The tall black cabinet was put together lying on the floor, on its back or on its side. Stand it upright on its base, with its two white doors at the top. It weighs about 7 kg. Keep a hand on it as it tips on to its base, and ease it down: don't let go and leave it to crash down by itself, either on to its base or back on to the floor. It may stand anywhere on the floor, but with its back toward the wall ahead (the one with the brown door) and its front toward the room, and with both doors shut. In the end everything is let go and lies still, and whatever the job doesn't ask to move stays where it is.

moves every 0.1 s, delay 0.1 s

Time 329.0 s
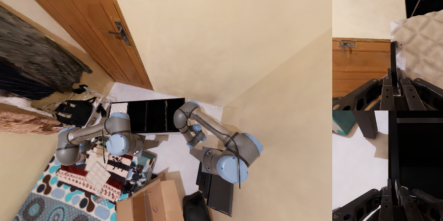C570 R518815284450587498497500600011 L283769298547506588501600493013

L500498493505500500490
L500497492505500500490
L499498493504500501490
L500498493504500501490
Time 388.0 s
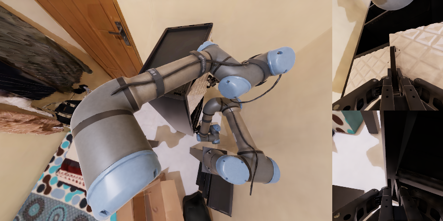C570 R559812281441581496504508600011 L553626339473585545423509436013

R505501499 L499503503500496500490
R506501499500503500500 L499503503499496501490
R506501501501503500500 L499503503499495501490
R506502502501504500500 L498503503499496501490
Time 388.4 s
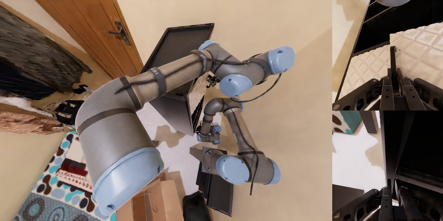C570 R561812280441581498506507600011 L553626340470585543426508433013

R506502503501504500500 L498503503500495501490
R506502505501505500500 L498504503499495501490
R507502508502506501500 L498504503499495501490
R508503509502506501500 L498504503499495501490
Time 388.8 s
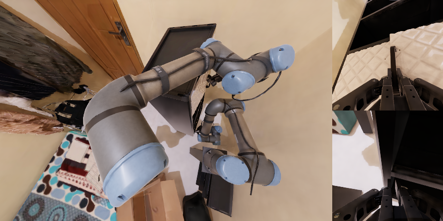C570 R563812282441581502511505599011 L553627341467585541430507429013

R508503510501506501500 L498503502500495501490
R507503510501506501500 L499503502500495501490
R507503510501506501500 L499503502500496501490
R507503510502506501500 L500503502499497501490
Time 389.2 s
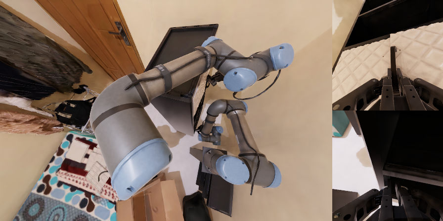C570 R565813286440580508518504598011 L552628342464585539434507425013

R507503509501506500500 L499503501499497501490
R507504509501506501500 L500503501499497501490
R507504508501506501500 L502503500500497501490
R506504507501506501500 L504503499500497501490
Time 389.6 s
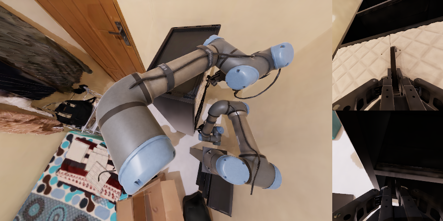C570 R568814290440579515526502596011 L553629342462585537437505422013

R505503504501505500500 L506502498
R504503503501504500500 L507503498500499502490
R503503501 L506502498
R502503500 L506502498
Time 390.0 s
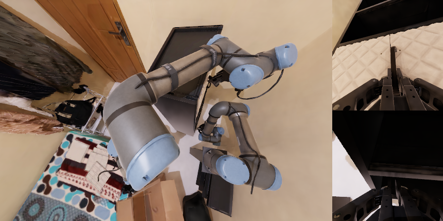C570 R569815291441578519531501595011 L555630341460584536438505422013

R502503500500502500500 L505502498
R502503500 L507503498
R502503500 L506502498501500501490
R502502499 L504502499
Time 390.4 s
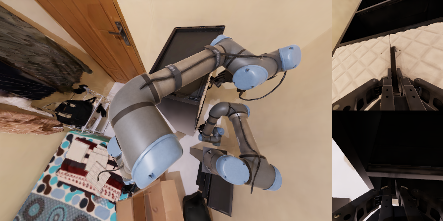C570 R570816292441578520533500594011 L558630340460584537438504422013

R502502499500501499500 L503502499
R502502499 L503502499
R502502499 L504502498
R501502499 L503502499
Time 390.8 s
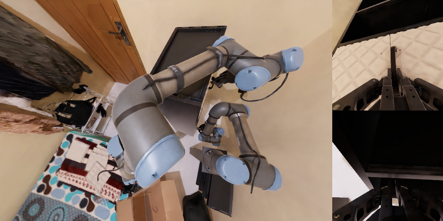C570 R570816292442579521533500594011 L559630340459583537438505422013

R501502499500501500500 L503502499500500501490
R501502499 L502502499
R501502499 L502502499
L501502499
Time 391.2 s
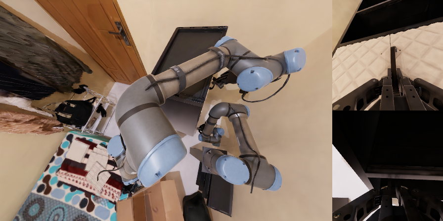C570 R570817292442579521534500594011 L560631339459583537438505422013

L502502499
R501501499 L502502499
L502502499500499501490
R501501500 L502502499
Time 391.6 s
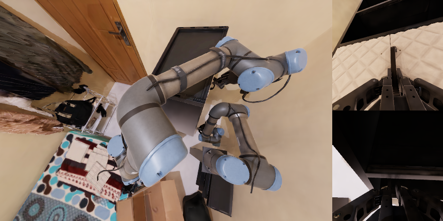C570 R571817292442579521534500594011 L561631339459583538438504422013

hold
R501501500500501500500 L501502500
L501502500
R501501500 L502502499
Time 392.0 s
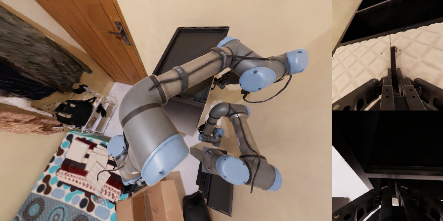C570 R571817292442579521535500594011 L562631338458583537438504422013

hold
L501502500500500501490
hold
hold
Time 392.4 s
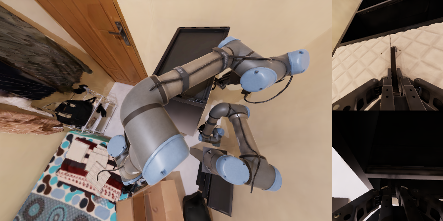C570 R571818292442579522535500594011 L563631338458583538438504422013

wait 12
R499501500
R498501501
R497501501
R497500501
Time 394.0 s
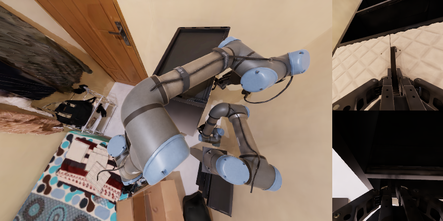C570 R571818292442579522535500594011 L563631338458583538438504422013

R497500501
R498500501
hold
hold
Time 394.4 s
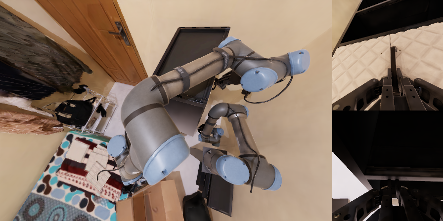C570 R570818292442579522535500594011 L563631338458583538438504422013

R498500500 L499501500
R497500500
R497500500500501501500 L498501499
R497500501 L499501499
R496500501 L498502499500501501490
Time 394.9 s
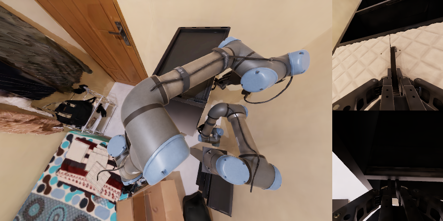C570 R569818292442579522536500593011 L563631338458583538438504422013

R494500501 L498502498
R494501500500501500500 L498502497
R493501500 L497502497
R493501500500502501500 L497502496500500501490
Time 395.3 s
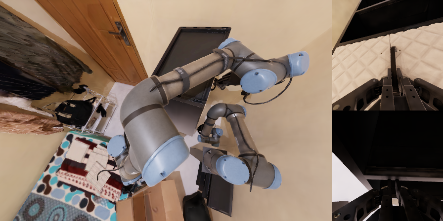C570 R568819292442579523537500593011 L562631337458582538437504422013

R493501501 L497502496
R493501501 L497502496500501501490
R493501502501501501500 L497502495
R492501501 L497501495
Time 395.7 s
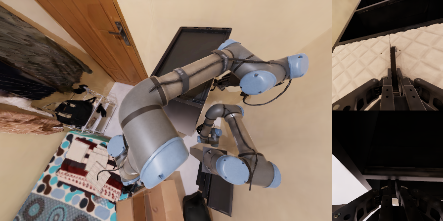C570 R565819292442578523538501592011 L561632336458582539436504423013

R493501501 L497502495499501501490
R500500500 L500500500500500500490
R500500500 L500500500
R504500499
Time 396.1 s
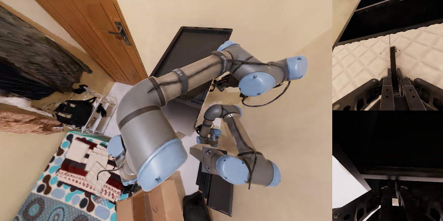C570 R565820292442578525539500592011 L561632336458582539436503423013

hold
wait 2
R504499498
R508498496
R509498502
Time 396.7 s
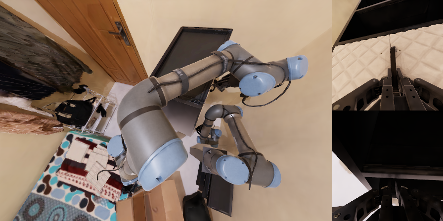C570 R566819291442578524539500592011 L562632336458582539436504423013

R507499509
R506499514500500501500
R506499513
R504499509
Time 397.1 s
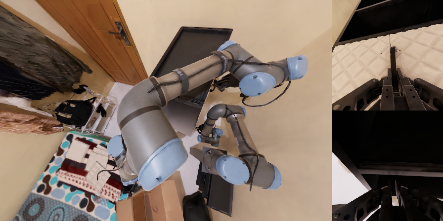C570 R568819294441577524539501592011 L562632336458582539436504423013

R503499508501499501500
R503499508
R504499510
R503500509
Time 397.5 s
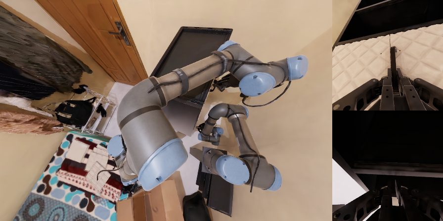C570 R569819296440576524538501592011 L562632336458582539436504423013

R503499508500500501500
R503499507
R503499507
R502500506
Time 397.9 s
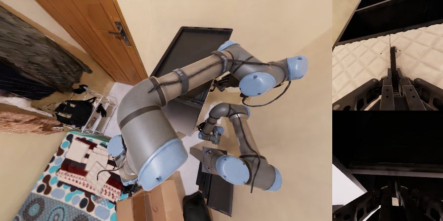C570 R571819299439576524538501592011 L562632336458582539436504423013

R502499506501500501500 L499499500
R502499504
R502499504
R501500504
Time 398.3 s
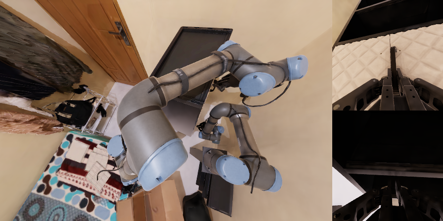C570 R571819300439575524538501592011 L561632336458582539436504423013

R502500505
R502499505
R502499504
R501499504
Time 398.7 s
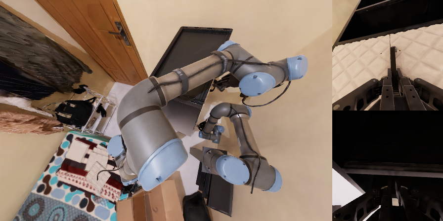C570 R572819301439575525538501592011 L561632336458582539436504423013

R501500503
R501499504
R501499504
R501499504
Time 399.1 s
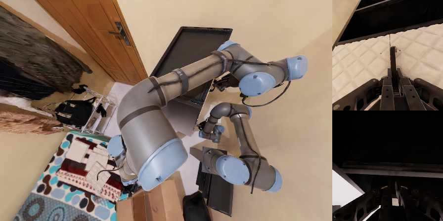C570 R572819302439575525538501592011 L561632336457582539436503423013

R501500504500499501500
R502500504
R502499504
R501499503
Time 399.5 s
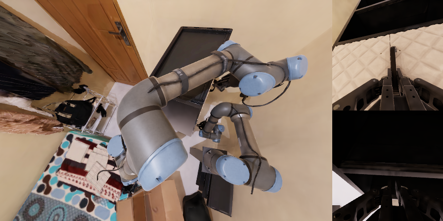C570 R572819303438575524537502593011 L561632336457582539436503423013

R501499502
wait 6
R498501502
R496503503 L501499500
R495504504 L501499501
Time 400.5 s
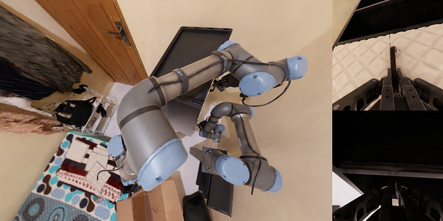C570 R572819305438575524537501593011 L561632336457582539436503423013

R495504502 L501499501
R496503501 L502499502
R497502500 L502499503
R498501500 L502499504
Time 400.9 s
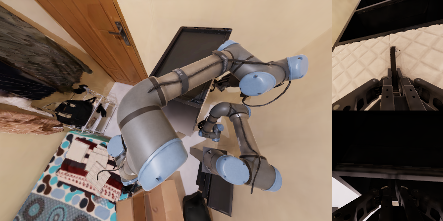C570 R571820305438575524537501593011 L561632336457582539436503423013

R498501500 L501500504
R498501499 L501500503
R498501499 L501500502
R498501499
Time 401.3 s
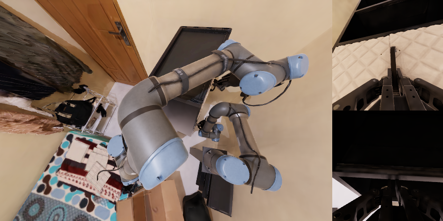C570 R570820306438575524538501593011 L561631336457582539436503423013

R498501498 L501500501
R497501498 L500500501
R496501497 L499500500
R494501497 L499501499500501501490
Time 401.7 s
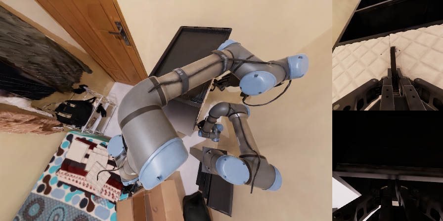C570 R569820305438575524538501593011 L561632336457582539436503423013

R493501497 L499500499
R492502497 L498500498
R492502496 L498500498
R492502497500500501500 L498500497501501501490
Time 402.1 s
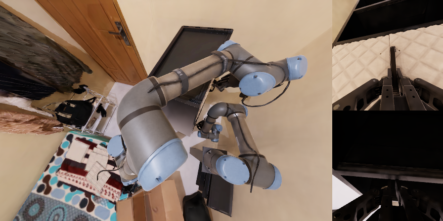C570 R567820304438575524538501593011 L560632335457581539436502424013

R491501497 L498499497
R491501497 L497499497
R491501497 L497499497501501501490
R491502497 L498500497
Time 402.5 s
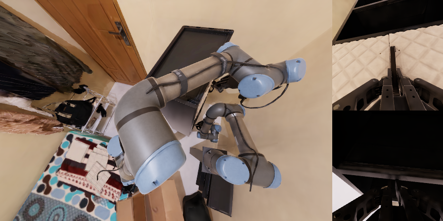C570 R565820303437574524538502593011 L559632334456581540435502424013

R491502497500500501500 L498500496501501502490
R491501498 L497500497
R491501498 L497500497
R490501497 L497501496500501501490
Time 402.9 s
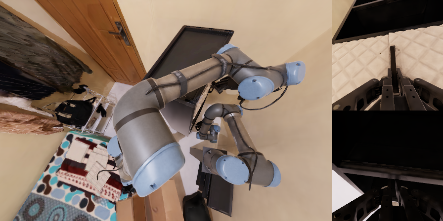C570 R561821302437574524538502593011 L558632333455579541434501425012

R491501497500499501500 L497501496501501502490
R491501498 L497500496
R491501498 L496500496
R490502498 L496500496501501501490
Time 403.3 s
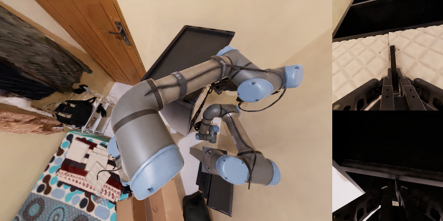C570 R558821302436573524537502593011 L557633332454578542434500425012

R491502498 L497500496502501502490
R491501498501499501500 L497500496502502503490
R491501498 L496499497502501502490
R491501498 L496500497502501502490
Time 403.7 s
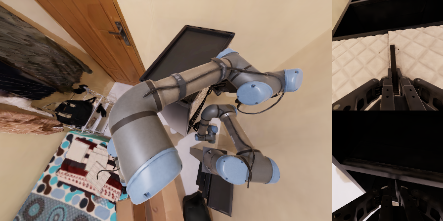C570 R555822301435573524536502593011 L556632330452576544433500426012

R490501499 L496500496502501502490
R494501499 L498500497
R494501499500499501500 L497500498502501502490
R495501499 L498500498
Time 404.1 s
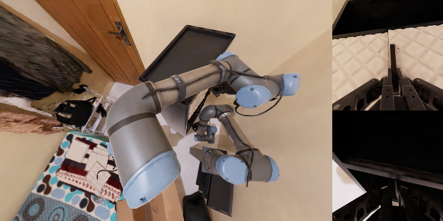C570 R552822300435572524536502593011 L554633329451574546432500427012

R493501499 L497500498502501502490
R494500499 L498500498501500502490
R495500500 L498499498502501502490
R495501500 L498499498
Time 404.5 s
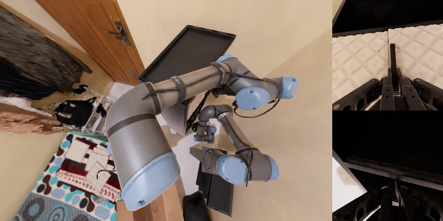C570 R550822300434572523535502594011 L553632329449572547432500427012

R495501499 L498500498502501502490
R497501499
R498500500
R498501499500500501500 L500501499
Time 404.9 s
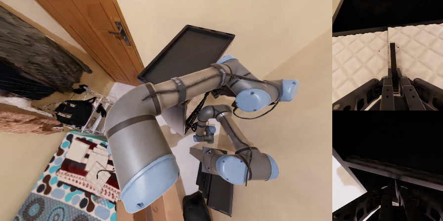C570 R549822300434572523535502594011 L552632328449571549431500427012

R497501499 L499501499501500501490
R496500499 L499501499
R497500500 L498500499501501502490
R497500500
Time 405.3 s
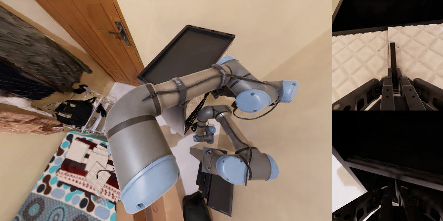C570 R548822300434571523535503594011 L552632328448570549431500427012

R497501500 L499500499501501501490
R497500500 L499500499
R497500500501499500500 L498500499502500501490
R498500500 L498499500
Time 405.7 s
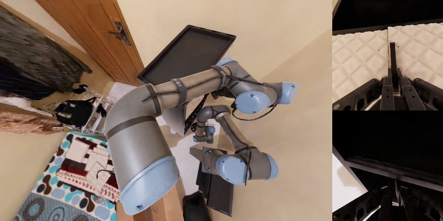C570 R547823299433571523535503594011 L552633328448569550431500428012

R497500500 L498499499
R497501500 L498500499501500501490
R497500500 L498500499
hold
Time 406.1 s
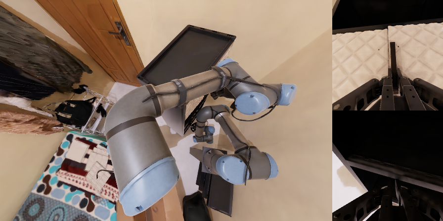C570 R546823299433571523534502594011 L551633327447568551431500428012

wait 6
R498500500500500501500 L499500499500501501490
R497500500
R496500500 L498500498501501502490
R495500500500499500500 L498500498501501502490
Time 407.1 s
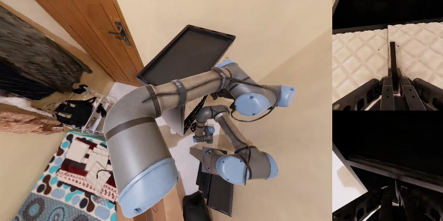C570 R546823299433570523534503594011 L551632327447567552430500429012

R494501500 L497500498502502502490
R493501499500499501500 L496501498502503502490
R492501500 L496501498503503502490
R490500500500499501500 L495500498503503503490
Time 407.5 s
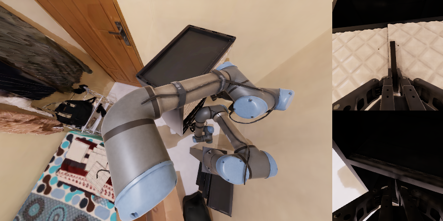C570 R544823299432570522534503594011 L549633326446564555428500430012

R489500500 L495500498503503503490
R490501500500498500500 L495500499503503503490
R490501500 L495499499503503502490
R490501500 L495499499503503502490
